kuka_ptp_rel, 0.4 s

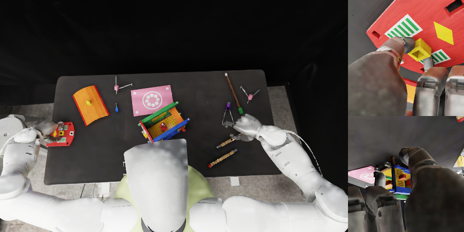R joints 85 -91 -20 105 -115 -17 29, 356 -306 144, 16 34 -93, -82 -48 -31, 36, tips -43 -70 201, -39 -113 199, -20 -74 103, 1 -77 96, 20 -84 87. L joints 70 -73 -17 56 -99 -11 29, 402 540 19, 0 -9 -100, 100 2 0, 22, tips -44 77 198, -42 109 198, -20 74 102, 0 76 96, 18 82 86. Camera 58 -20 1217, 33 -2 -94, -3 -100 1

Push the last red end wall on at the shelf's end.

R: GRIP(38.4)
L: PTP_REL {A1 3.54, A2 -3.77, A3 0.95, A4 4.63, A5 -2.53, A6 3.63, A7 -0.02}
L: GRIP(0.0)
